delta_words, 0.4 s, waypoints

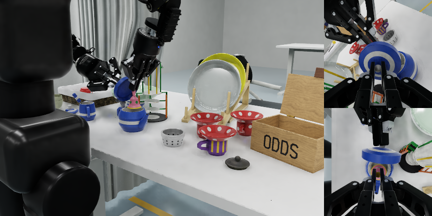R -80 170 891, -32 91 27, 67 1 74, 10. L -129 173 941, 75 29 -59, -60 66 -45, 13. Camera 304, 0 26 97, 100 0 0

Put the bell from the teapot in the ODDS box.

R right 64 up 22 near 35 cw 14 close 10 L right 0 close 6
